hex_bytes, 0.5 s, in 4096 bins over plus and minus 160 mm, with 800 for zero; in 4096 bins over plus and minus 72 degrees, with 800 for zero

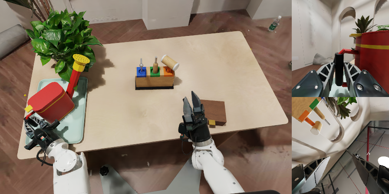R 164 609 331, -29 -57 77, -54 -56 -63, 63. L -471 730 293, -75 -5 66, 66 -1 75, 19. Camera 817, 0 88 48, 100 0 0

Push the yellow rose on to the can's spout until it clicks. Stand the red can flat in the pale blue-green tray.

8008008008008008003938068078057FE8067FD8F5
